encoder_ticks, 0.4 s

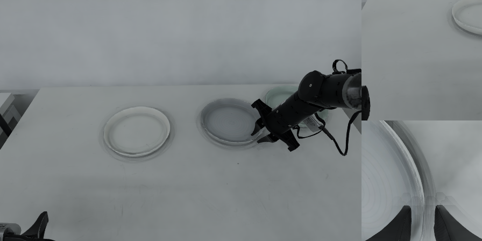R joints 9 115 -74 23 35 42, 431 -182 30, 30 27 -92, -71 -58 -40, 17. L joints -2 -1 1 2 26 -1, 171 306 111, 92 4 -38, 1 -100 -8, 88. Camera 0 26 510, 71 0 -70, 0 -100 0
2154,3360,1207,2307,2446,2530,17,2028,2032,2063,2075,2342,2037,88

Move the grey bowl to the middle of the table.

2158,3382,1205,2322,2424,2520,17,2028,2032,2063,2075,2342,2037,88
